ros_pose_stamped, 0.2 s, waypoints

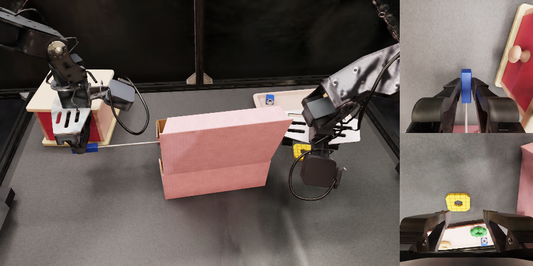R 144 -194 52, 43 -9 -90, 21 98 1, 49. L 154 252 70, 0 0 -100, 100 8 0, 14. Camera -314 55 530, 73 -6 -69, -8 -100 0
right_pose: {position: {x: 0.1442, y: -0.1939, z: 0.0525}, orientation: {x: 0.105, y: 0.969, z: -0.020, w: 0.222}}
right_gripper: {position: 0.0492}
left_pose: {position: {x: 0.1543, y: 0.2521, z: 0.0697}, orientation: {x: -0.679, y: -0.734, z: -0.002, w: 0.001}}
left_gripper: {position: 0.0137}

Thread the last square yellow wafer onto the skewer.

right_pose: {position: {x: 0.1440, y: -0.1974, z: 0.0481}, orientation: {x: 0.102, y: 0.969, z: -0.025, w: 0.222}}
right_gripper: {position: 0.0491}
left_pose: {position: {x: 0.1543, y: 0.2521, z: 0.0696}, orientation: {x: -0.679, y: -0.734, z: -0.003, w: 0.001}}
left_gripper: {position: 0.0000}
